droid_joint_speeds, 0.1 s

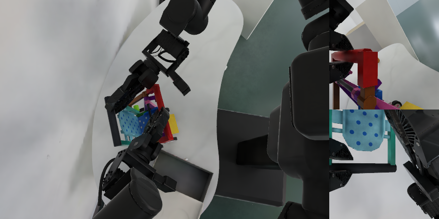R joints -116 -48 131 -121 -13 8 -18, 507 45 369, 53 82 -20, 21 11 97, 20. L joints 45 139 35 -109 -48 -27 39, 368 22 332, -15 -87 -48, 60 30 -74, 20. Camera 329 160 963, 5 -23 -97, -98 -21 0

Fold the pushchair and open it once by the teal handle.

[0.01, 0.00, 0.00, 0.00, 0.00, 0.01, 0.00, 1.00, 0.05, 0.00, 0.00, 0.04, 0.01, -0.01, 0.06, 1.00]
